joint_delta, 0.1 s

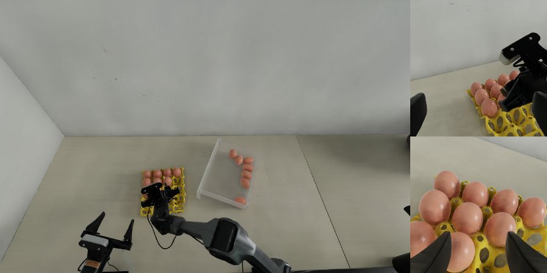R joints 67 130 -90 -79 44 100, 353 139 100, 82 19 -54, 32 -93 16, 49. L joints -9 1 0 -21 10 28, 182 254 215, 97 -21 -12, -22 -97 -13, 99. Camera -49 -26 968, 63 -4 -78, -3 -100 3

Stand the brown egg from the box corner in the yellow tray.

R498458510611582322499 L500500500500500500501
